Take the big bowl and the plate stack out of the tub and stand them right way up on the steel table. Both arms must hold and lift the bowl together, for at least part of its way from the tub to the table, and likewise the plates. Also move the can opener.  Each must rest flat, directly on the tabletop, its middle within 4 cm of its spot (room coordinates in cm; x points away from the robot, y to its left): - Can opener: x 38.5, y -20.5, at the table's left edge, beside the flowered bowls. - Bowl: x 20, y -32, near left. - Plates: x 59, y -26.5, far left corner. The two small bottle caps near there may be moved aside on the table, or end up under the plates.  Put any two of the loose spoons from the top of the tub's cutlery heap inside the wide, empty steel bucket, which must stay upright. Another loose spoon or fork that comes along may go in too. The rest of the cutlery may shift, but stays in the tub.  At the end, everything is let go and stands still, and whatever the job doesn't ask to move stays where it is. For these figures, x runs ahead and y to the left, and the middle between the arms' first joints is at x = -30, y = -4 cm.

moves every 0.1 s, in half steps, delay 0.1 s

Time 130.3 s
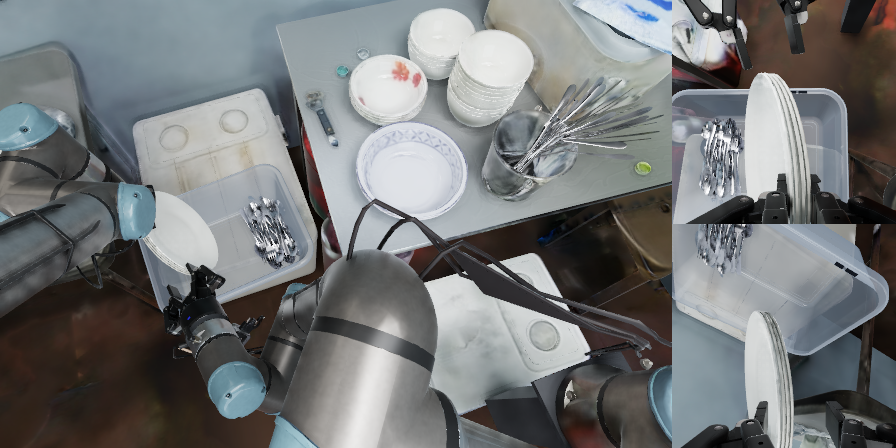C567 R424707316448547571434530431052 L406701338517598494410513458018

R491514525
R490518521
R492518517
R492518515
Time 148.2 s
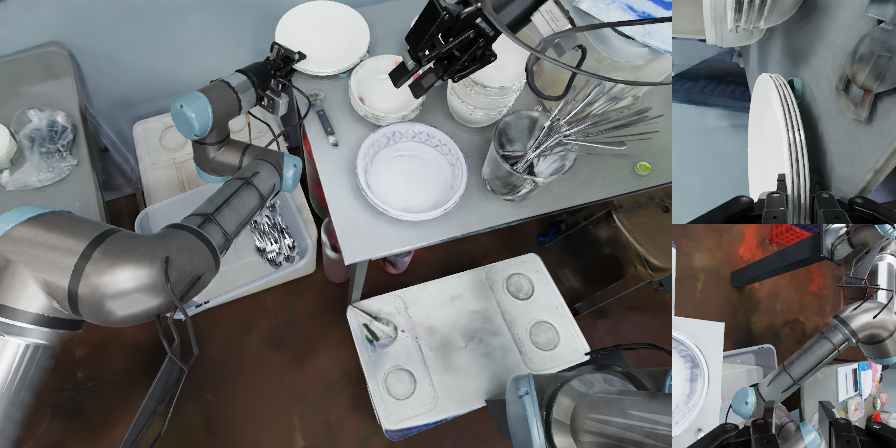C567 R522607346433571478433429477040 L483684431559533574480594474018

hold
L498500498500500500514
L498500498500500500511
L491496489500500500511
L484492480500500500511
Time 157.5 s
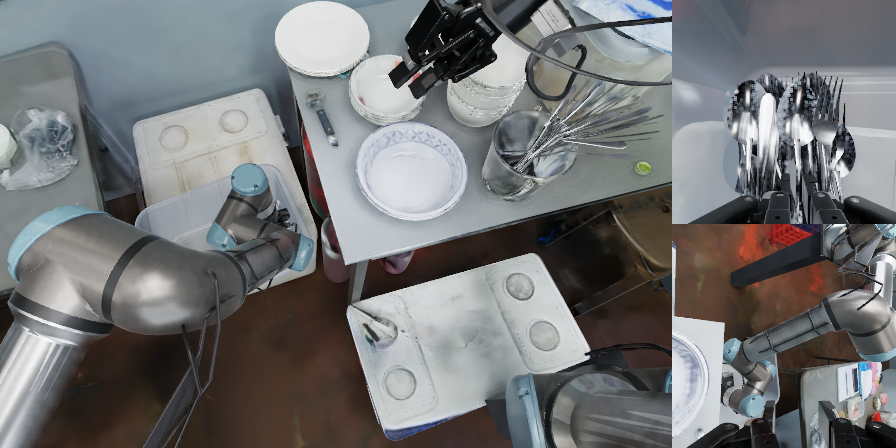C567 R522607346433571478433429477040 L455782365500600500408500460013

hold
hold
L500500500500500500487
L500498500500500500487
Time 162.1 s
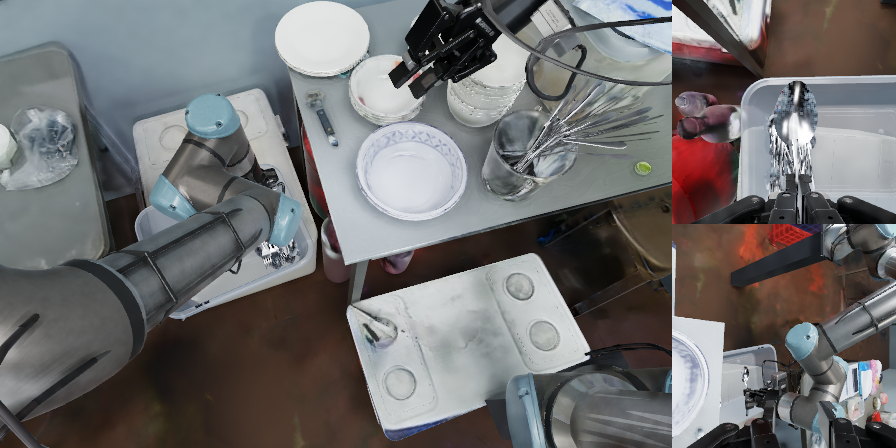C567 R522607346433571478433429477040 L459710356506600502408506461005

L570352459509502475496
L587342454511504469496
L572376463511502475496
L578374462511504471496
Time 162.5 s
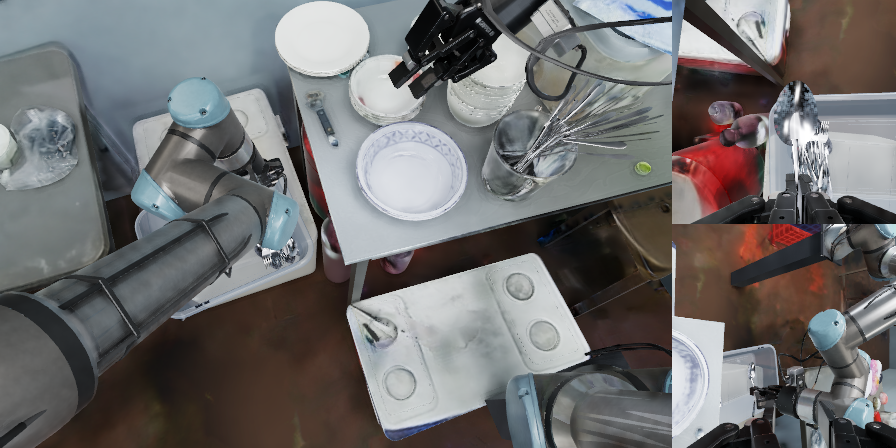C567 R522607346433571478433429477040 L467693352516598506409517463005

L584370460511504469496
L595358457514504465496
L576384465511504473496
L582378462511504471496
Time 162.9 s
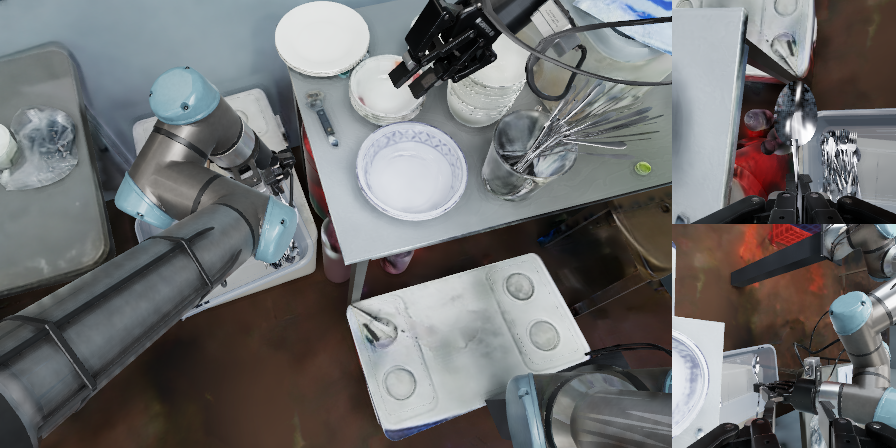C567 R522607346433571478433429477040 L477678347529595511411531465005

L586372460511504469496
L595358455512504465496
L576386463509502473496
L580378462511502471496
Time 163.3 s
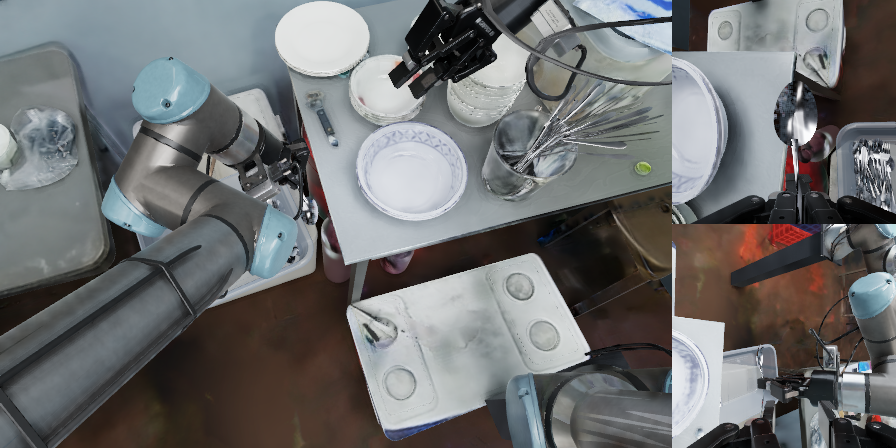C567 R522607346433571478433429477040 L487663343541590514416543468005

L584372460511504469496
L595358457514504465496
L601350456514504465496
L580382466511504473496
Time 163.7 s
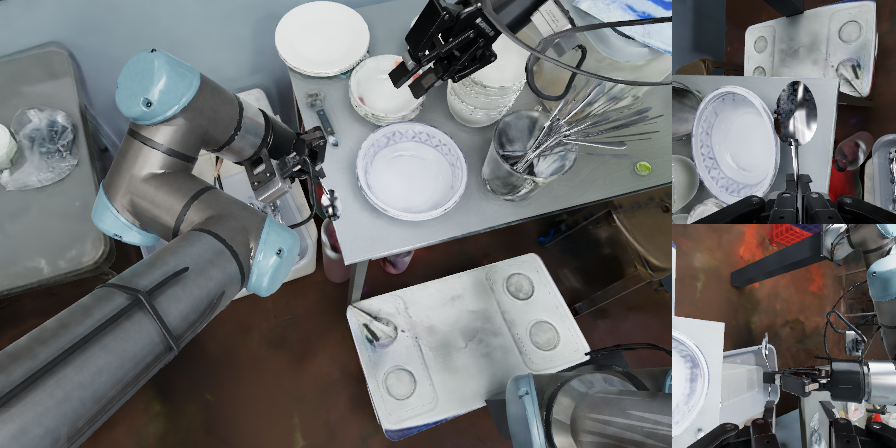C567 R522607346433571478433429477040 L498647339552583518422555472005

L580382468509504475496
L579386474508502477496
L585378476508502477496
L590374485508502479496
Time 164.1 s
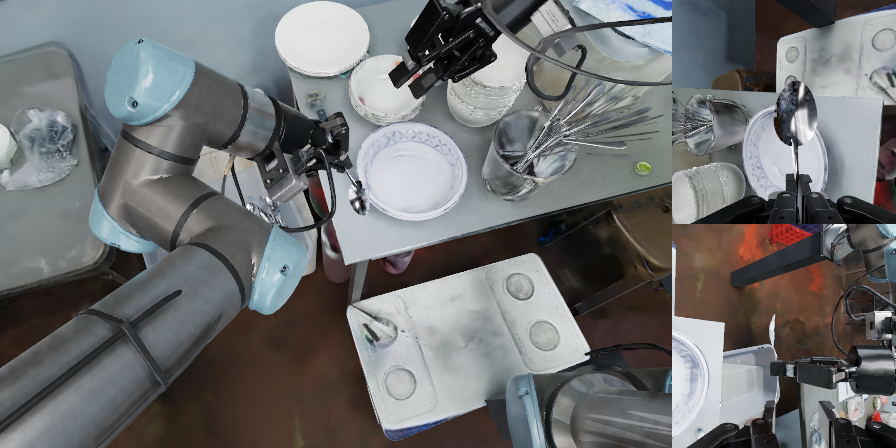C567 R522607346433571478433429477040 L507634335561577521427564475005

L589374491506502482496
L588380501505502486496
L586386507503502490496
L581392512
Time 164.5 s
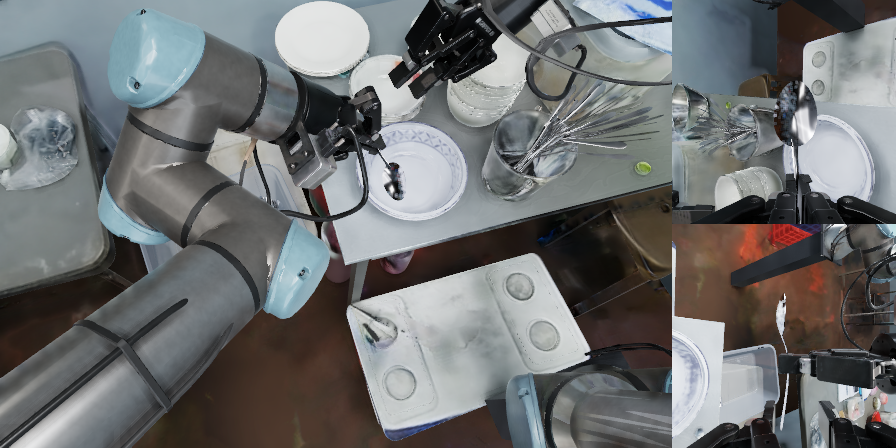C567 R522607346433571478433429477040 L518619335566572522432570477005

L579396518
L559424514
L541450510
L524472504
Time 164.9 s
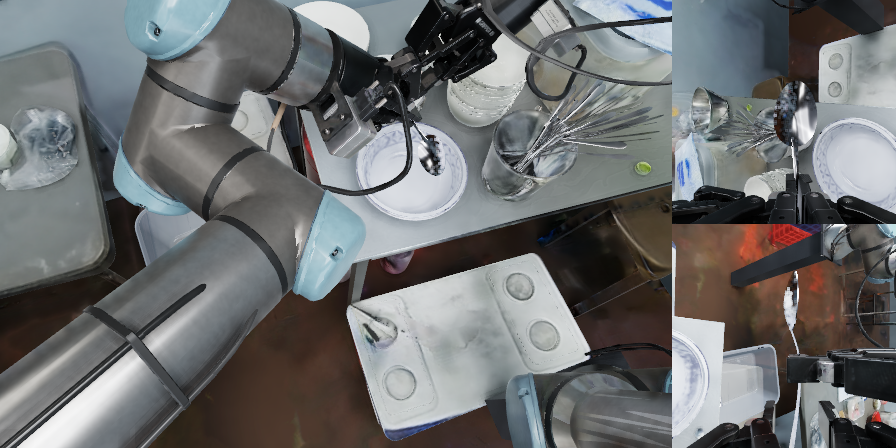C567 R522607346433571478433429477040 L527608337567571522433571478005

L512486503
L506494501
hold
hold
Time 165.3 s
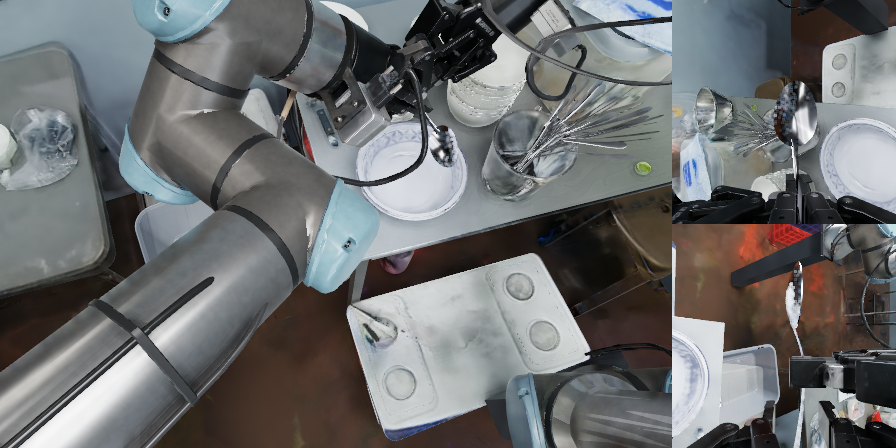C567 R522607346433571478433429477040 L528606337567571522433571478005

hold
hold
R498500500500500500460
R498502500500500500460
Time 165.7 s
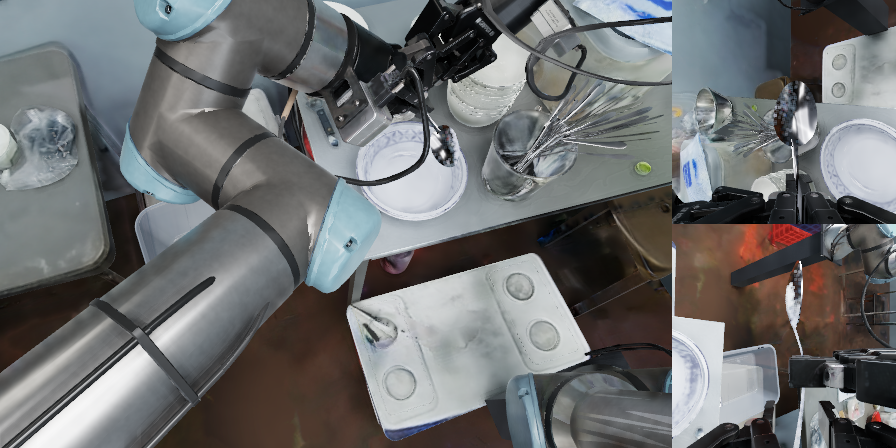C567 R522607346433571478433429477040 L528606337567571522433571478005

R498502500500500500460
hold
R498502500500500500470
R498502500498500500485
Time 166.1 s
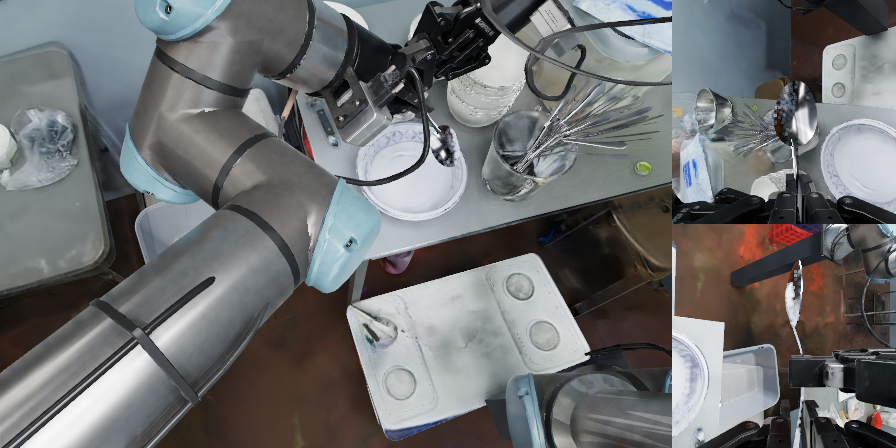C567 R521607346433571478433429477004 L528606337567571522433571478005

hold
hold
hold
hold
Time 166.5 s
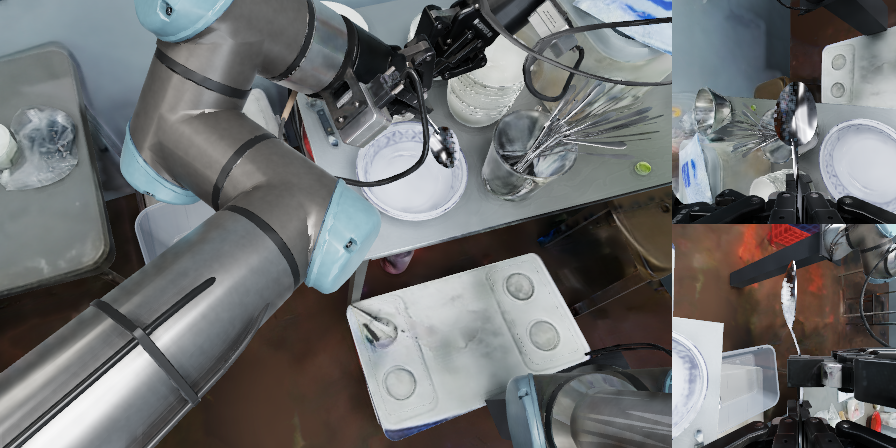C567 R521608345433570477433429478004 L528607337567571522433571477005

L500496500500500500526
L498496500500500500526
L480472494500500500526
L463448488500500500526
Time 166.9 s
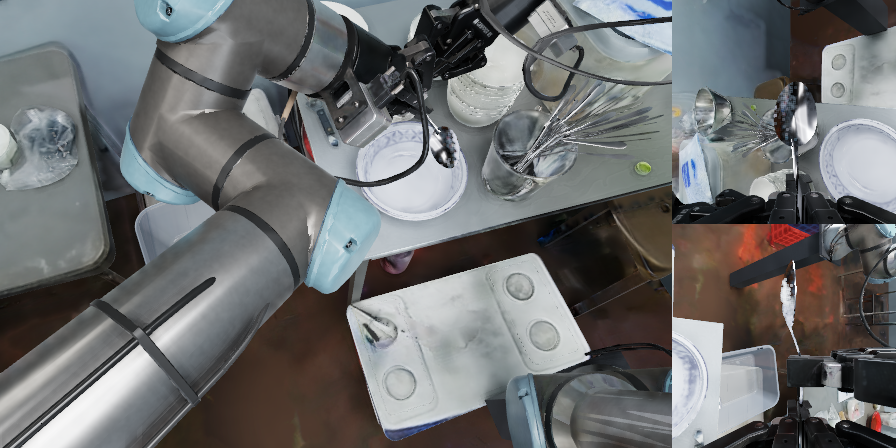C567 R521608345433571477433429478003 L528606337567571522433571478015

L433412483500500500515
L409384481
L423402484
L443428490
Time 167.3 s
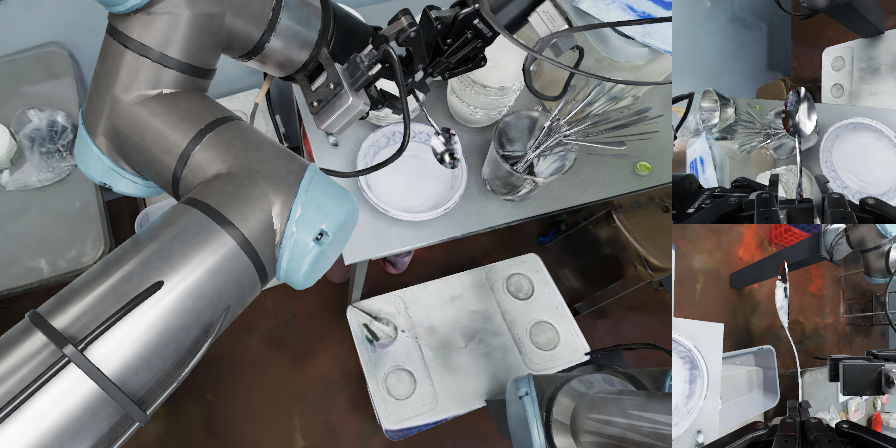C567 R521608345433571477433429478003 L520595335567571522433571478031

L466458495
L482480496
L492490499
L496496500
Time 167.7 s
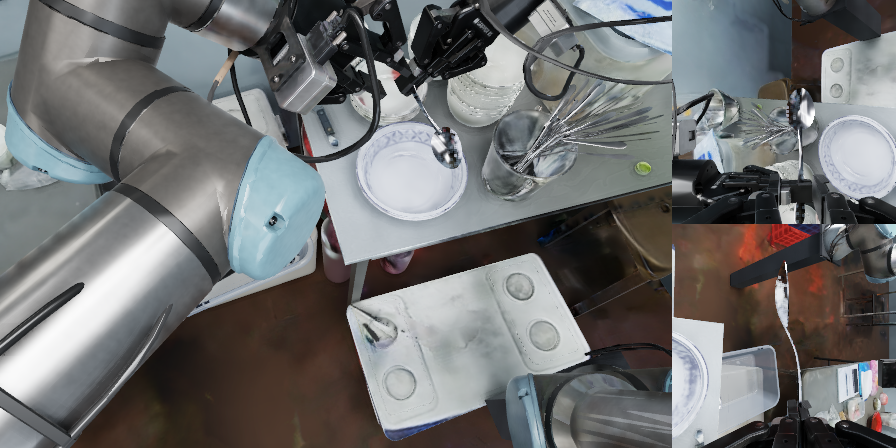C567 R521608345433571477433429478003 L516590334567570522433571478030

hold
hold
hold
hold
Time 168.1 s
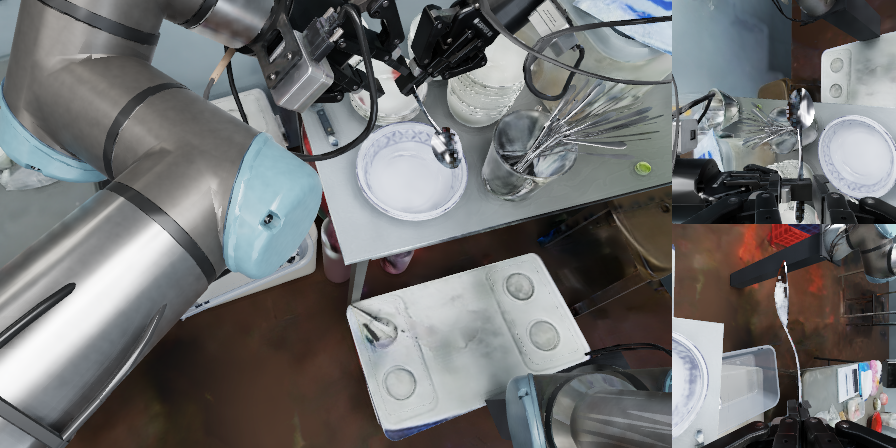C567 R521608346433571477433429478003 L516590334567571522433571478030

hold
R517500516504500498497
R564500563513502491497
R640500631524504482497
R739498699535506469497
R716498674531504473497
R668500629522504478497
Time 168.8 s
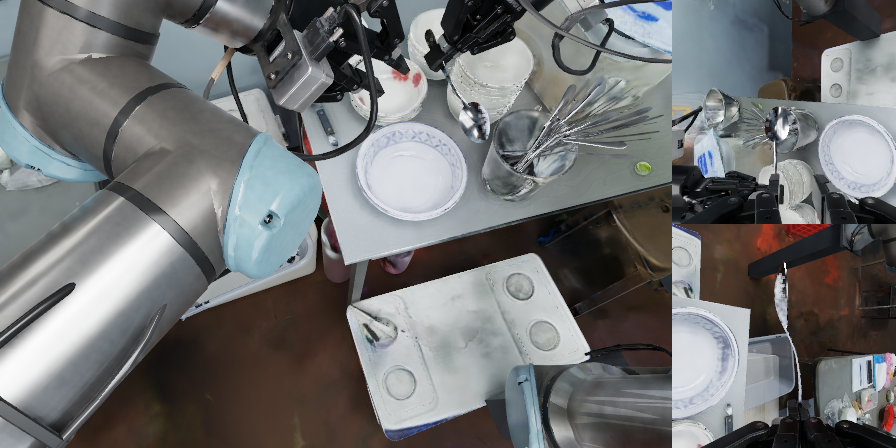C567 R539607362439578486427437472003 L516590334567571522433571478030

R740498649525504468497
R690498611519502476497
R813494648524504460497
R756494614519502468497
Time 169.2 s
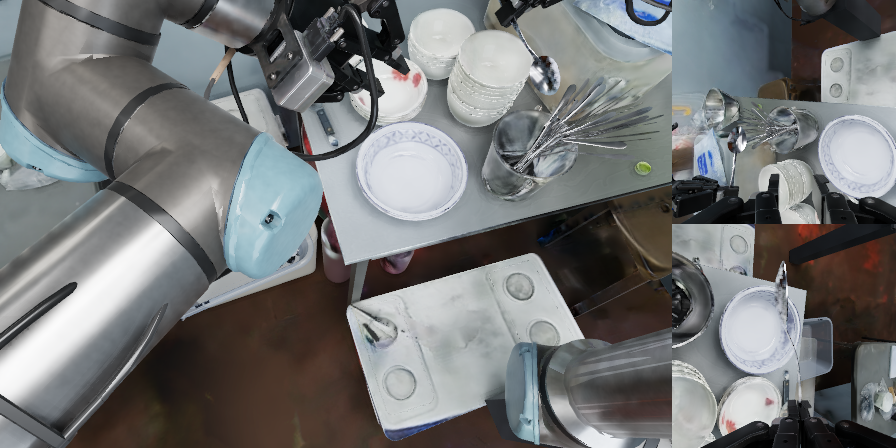C567 R564607378448585495420449468003 L516590334567571522433571478030

R701496582513502475497
R799492586514502463497
R739494562511502471497
R872486563511504455497
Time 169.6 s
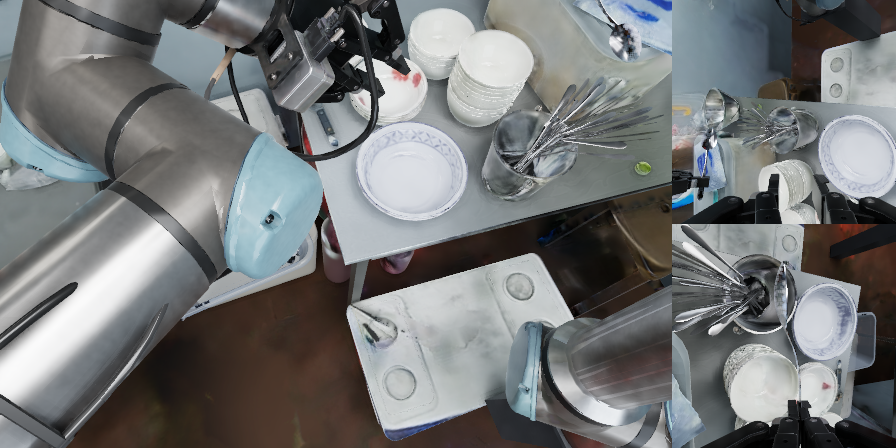C567 R592607389458591501415461466003 L516590334567571522433571478030

R799488542508502465497
R728490527505502472497
R807486507502502464497
R739490498501502472497
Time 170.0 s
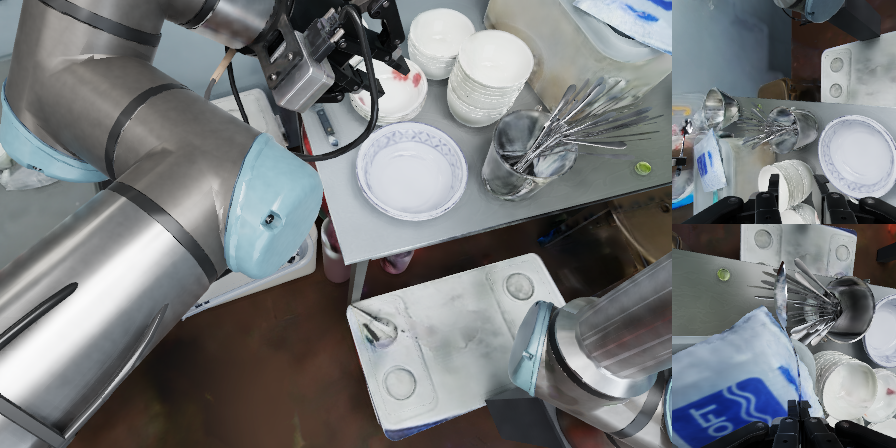C567 R630605395473596505409477465003 L516590334567571522433571478030

R836482473496504461497
R764486472497502470497
R811480445493504465497
R732484451494502475497
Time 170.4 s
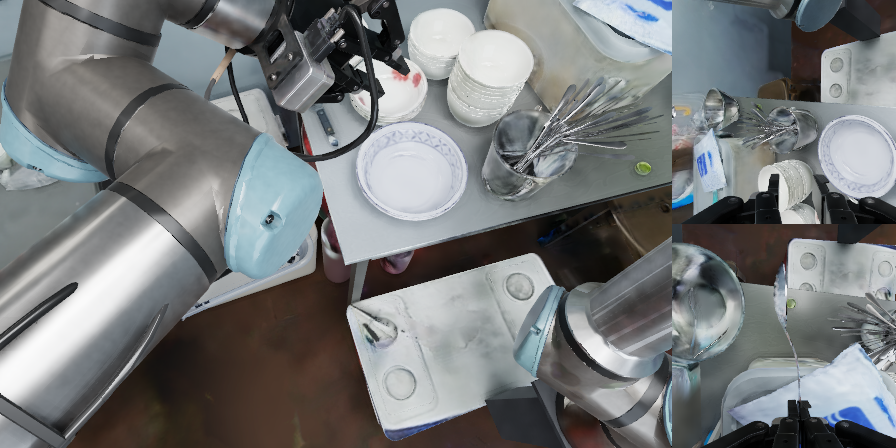C567 R666603393487599504406490467003 L516590334567571522433571478030

R740482436490504475497
R697484439492502479497
R643490452493502485497
R592494469495502489497
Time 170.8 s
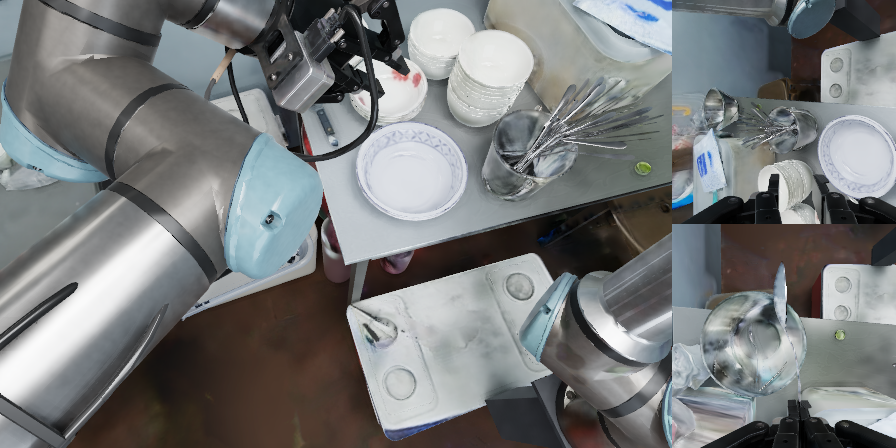C567 R693601386498600501405498468003 L516590334567571522433571478030

R550498483497500494497
R525500492
R512500497
R506500499
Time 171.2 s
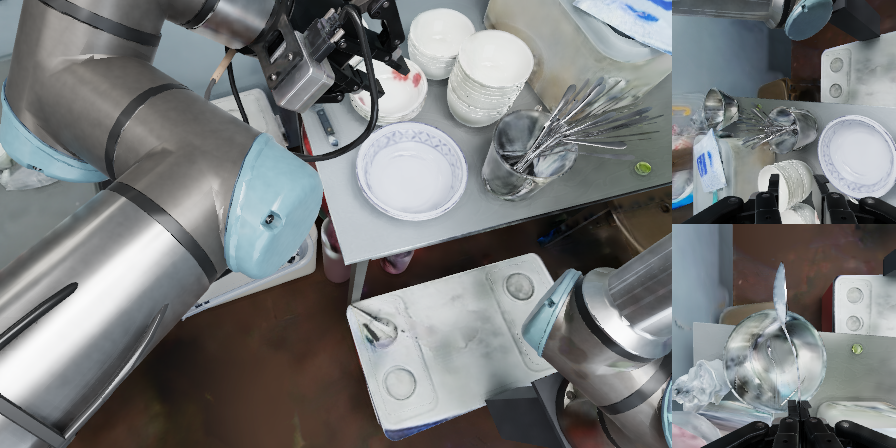C567 R699601384500600500405500468003 L516590334567571522433571478030

hold
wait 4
R500506504502500502497
R503524512506502505497
R510552523511502507497
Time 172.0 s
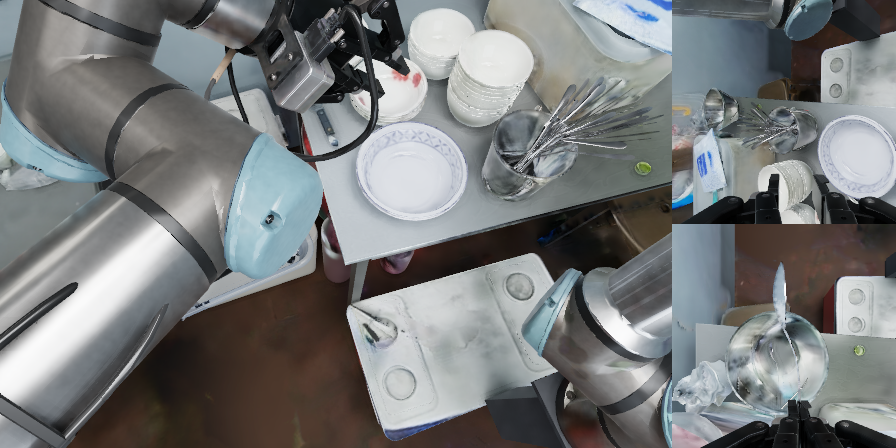C567 R699601384500600500405500468003 L516590334567571522433571478030

R517586534517502510497
R524620545525502513497
R527648553531502515497
R527672555538502518497
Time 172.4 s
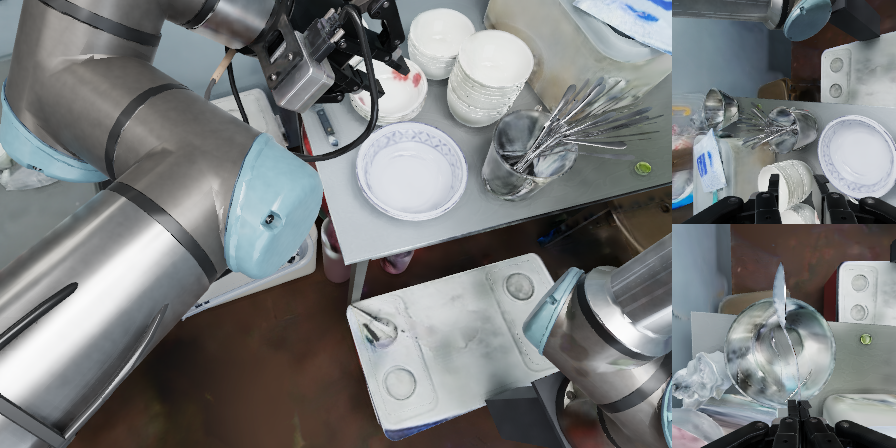C567 R702612389496600508405499469003 L516590334567571522433571478030

R521686554542502518497
R513694548546502519497
R504694539549502517497
R493686527551502517497
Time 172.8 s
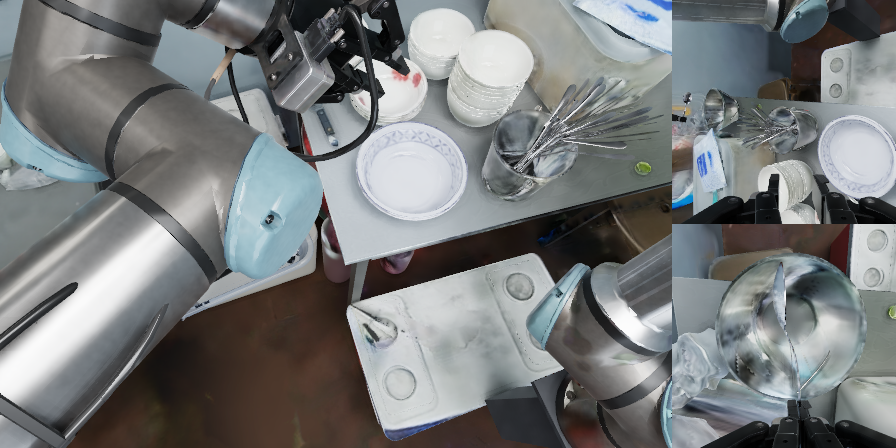C567 R705634395489596526405497469003 L516590334567571522433571478030

R482674516551500515497
R471656505551500515497
R462636496547500513497
R457614490543498510497
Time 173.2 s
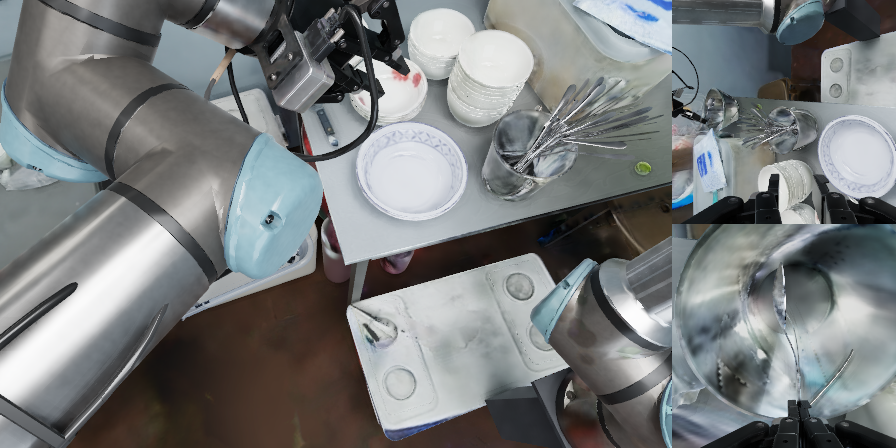C567 R703655397483587546405498469003 L516590334567571522433571478030

R457590486537498508497
R459568486532498505497
R467548487524500504497
R477530492514500503497
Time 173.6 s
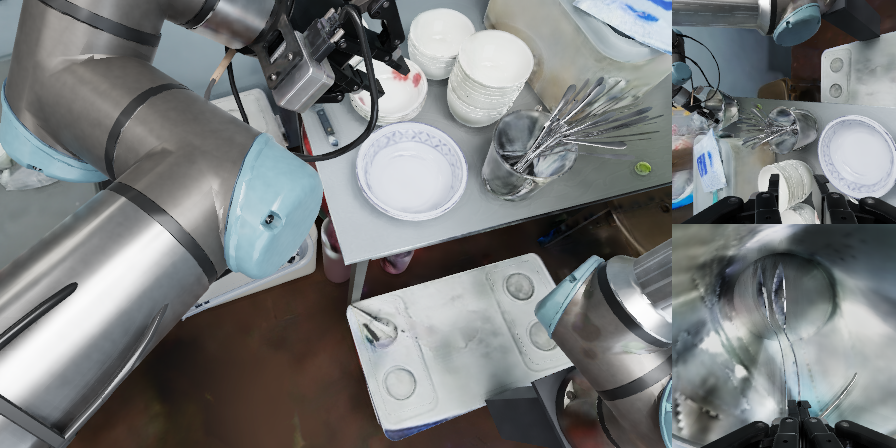C567 R698664396480580557405499468003 L516590334567571522433571478030

R486518495508500503497
R492510497
R496504498
R496502498
